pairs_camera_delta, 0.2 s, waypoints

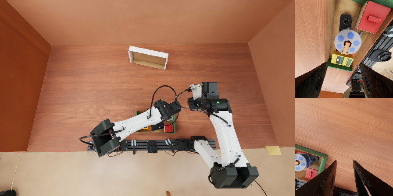R 257 21 756, -10 -4 99, 96 -27 8, 39. L 33 128 763, -13 28 95, 23 94 -25, 76. Camera 878, 0 -30 -95

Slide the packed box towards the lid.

R: position x=+0 y=+0 z=+0 grip=+1 | L: position x=-18 y=+0 z=-5 rotation rx=+2.0 ry=-0.4 rz=-14.5 grip=-7
